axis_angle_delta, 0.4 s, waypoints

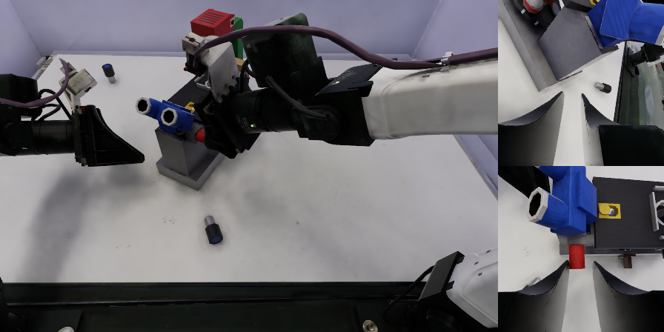R 273 13 142, 47 72 -51, 86 -50 10, 31. L 282 163 85, 25 -95 -19, -68 -31 66, 23. Camera -85 -25 483, 64 -4 -76, -3 -100 3

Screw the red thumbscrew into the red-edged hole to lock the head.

right position: 0.1 0.9 0.3; rotation: 0.69 0.71 0.14 0.3; gripper: 3.1
left position: -0.1 0.0 0.0; rotation: -0.81 0.35 -0.47 0.2; gripper: 2.4
